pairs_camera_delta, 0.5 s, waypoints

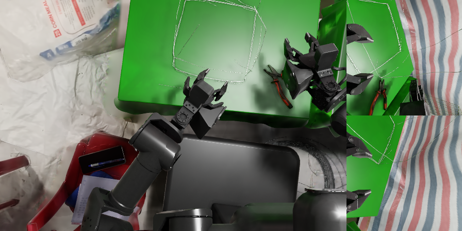R 389 -240 1018, -20 -86 48, 97 -24 -3, 60. L 132 -114 1000, 55 -66 51, 79 60 -7, 60. Camera 1165, 0 -6 -100

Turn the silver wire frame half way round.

R: position x=-12 y=+50 z=-1 rotation rx=-5.0 ry=-4.5 rz=-0.4 grip=+1 | L: position x=-61 y=-13 z=+3 rotation rx=+2.4 ry=-0.6 rz=+5.2 grip=+1
